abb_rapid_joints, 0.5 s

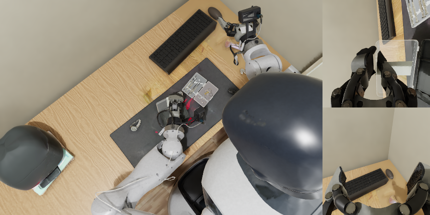R joints -88 -83 103 -138 -91 13 45, 450 -391 351, 93 -37 -4, -37 -93 0, 121. L joints 28 -60 15 -104 118 18 -37, 397 -75 123, 68 -70 -22, -25 6 -97, 2. Camera 158 216 1197, 22 -19 -96, -66 -76 0
T_ROB_R: MoveAbsJ [-88.1,-83.0,102.9,-138.3,-90.8,12.6,45.1], vmax, fine, tool0;
T_ROB_R: g_MoveTo 120.6;
T_ROB_L: MoveAbsJ [27.9,-59.5,15.5,-104.0,118.4,17.7,-36.5], vmax, fine, tool0;
T_ROB_L: g_MoveTo 1.9;

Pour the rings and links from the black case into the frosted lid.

T_ROB_L: MoveAbsJ [34.7,-63.7,16.4,-92.3,130.6,27.0,-36.4], vmax, fine, tool0;
T_ROB_L: g_MoveTo 0.0;
